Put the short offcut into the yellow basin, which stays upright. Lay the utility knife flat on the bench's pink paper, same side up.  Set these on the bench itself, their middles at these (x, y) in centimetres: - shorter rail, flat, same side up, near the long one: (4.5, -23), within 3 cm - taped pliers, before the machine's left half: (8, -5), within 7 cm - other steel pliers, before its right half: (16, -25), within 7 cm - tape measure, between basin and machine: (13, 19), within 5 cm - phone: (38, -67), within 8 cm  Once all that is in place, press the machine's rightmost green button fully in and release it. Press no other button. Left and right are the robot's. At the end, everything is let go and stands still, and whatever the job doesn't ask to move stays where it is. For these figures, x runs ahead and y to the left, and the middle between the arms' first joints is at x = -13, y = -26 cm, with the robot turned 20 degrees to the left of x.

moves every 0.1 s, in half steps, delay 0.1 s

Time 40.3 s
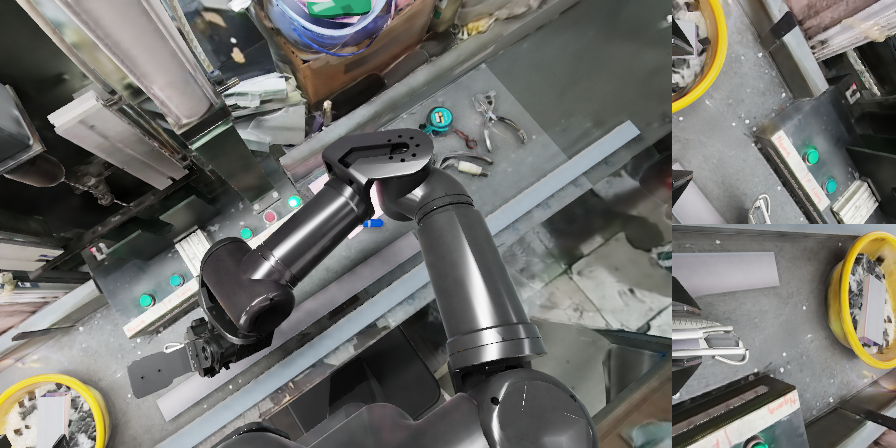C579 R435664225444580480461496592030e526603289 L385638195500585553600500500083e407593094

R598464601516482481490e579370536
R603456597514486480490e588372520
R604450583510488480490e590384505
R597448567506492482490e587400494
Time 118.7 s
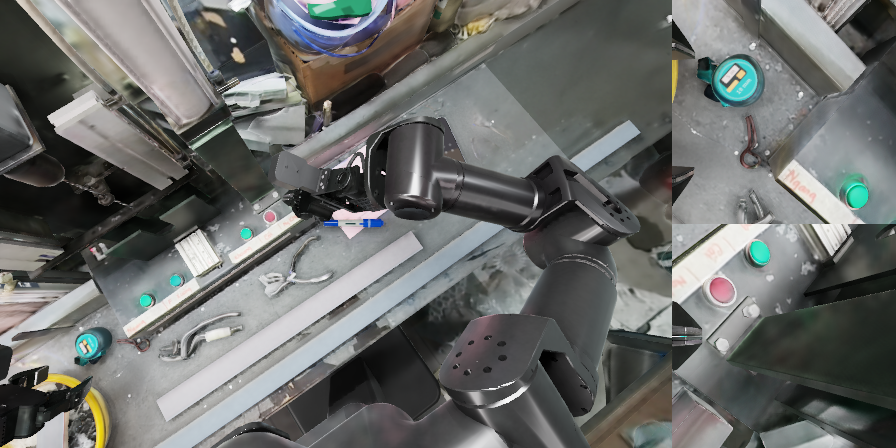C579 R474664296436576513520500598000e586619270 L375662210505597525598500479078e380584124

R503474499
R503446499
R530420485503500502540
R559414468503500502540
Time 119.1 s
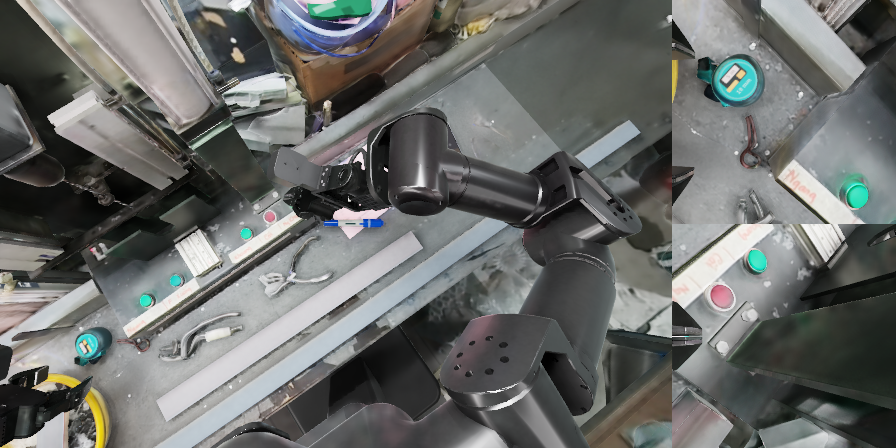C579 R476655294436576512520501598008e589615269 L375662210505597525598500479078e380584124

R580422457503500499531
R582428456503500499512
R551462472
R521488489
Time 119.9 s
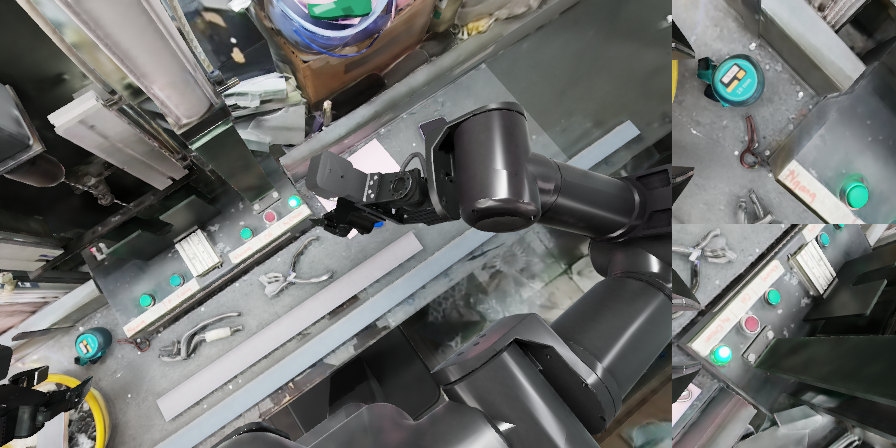C579 R490642286436576513521500598039e601604263 L375662210505597525598500479078e380584124

hold
hold
hold
hold
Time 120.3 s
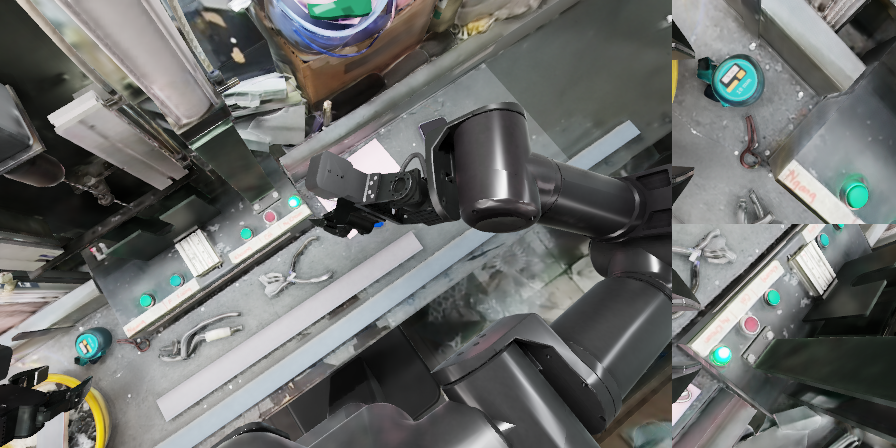C579 R490642286436576513520500598039e601604263 L375662210505597525598500479078e380584124

hold
hold
hold
hold
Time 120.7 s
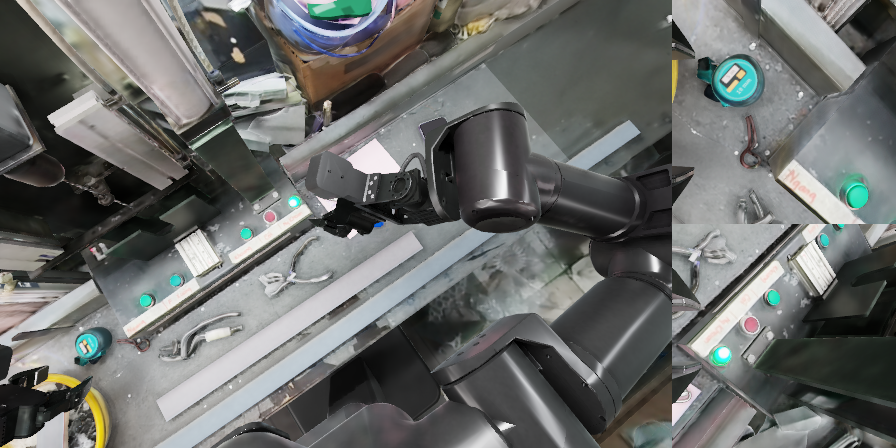C579 R490642286436576513520500598039e601604263 L375662210505597525598500479078e380584124

hold
hold
hold
hold
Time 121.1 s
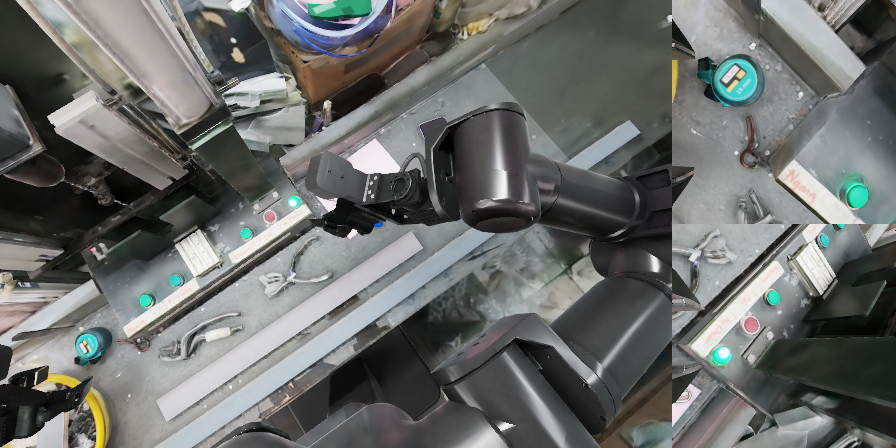C579 R490642286436576513520500598039e601604263 L375662210505597525598500479078e380584124

done
